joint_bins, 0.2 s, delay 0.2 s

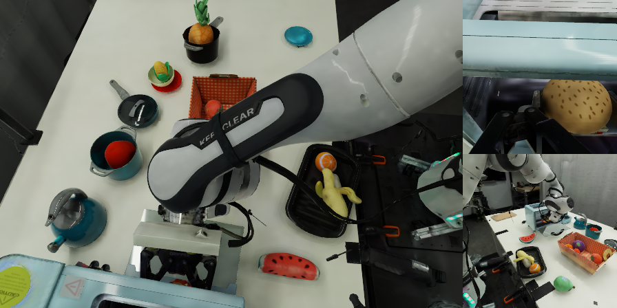R joints 7 38 6 -100 73 126 51, 649 312 118, 5 84 -54, 100 -4 2, 68. Camera 551 312 748, 2 -46 -89, -100 -8 2

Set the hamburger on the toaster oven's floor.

129 130 128 130 129 130 128 82
